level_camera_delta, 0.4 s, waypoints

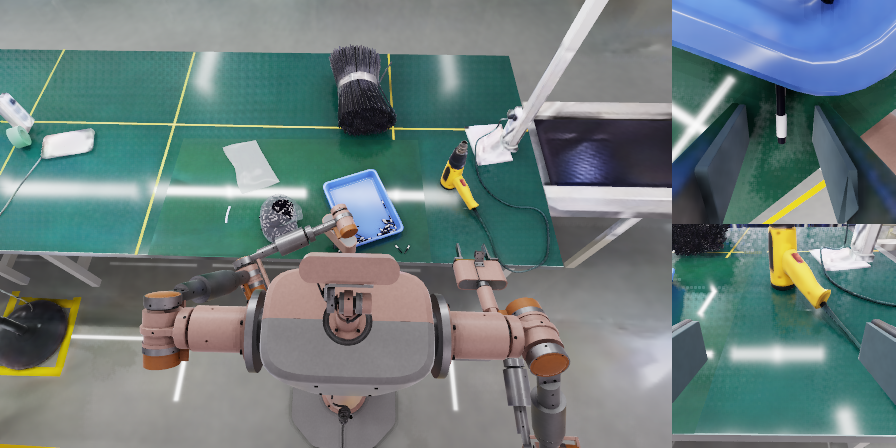R 432 1209 551, 2 35 94, 100 1 -2, 78. L -5 1341 609, 0 100 0, 65 0 -76, 33. Camera 1354, -1 88 47, 100 1 0

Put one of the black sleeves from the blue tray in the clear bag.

R500500500 L500501500500500500486
